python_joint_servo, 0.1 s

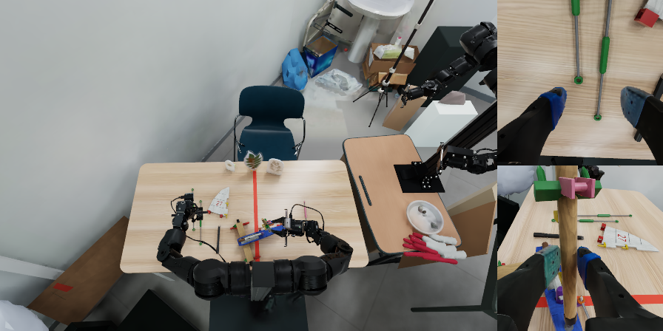R joints 30 46 -71 64 7 36 60, 245 -62 167, 12 99 -9, 99 -11 9, 13. L joints -39 -48 47 63 -63 10 70, 320 292 93, 10 1 -99, 7 -100 0, 49. Camera -97 46 1329, 49 -3 -87, -4 -100 1
right.servo_j([0.527, 0.801, -1.244, 1.111, 0.123, 0.621, 1.051])
right.gripper.move(0.013)
left.servo_j([-0.689, -0.837, 0.820, 1.106, -1.096, 0.172, 1.223])
left.gripper.move(0.049)

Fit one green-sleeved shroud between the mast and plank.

right.servo_j([0.524, 0.789, -1.250, 1.097, 0.121, 0.607, 1.062])
right.gripper.move(0.000)
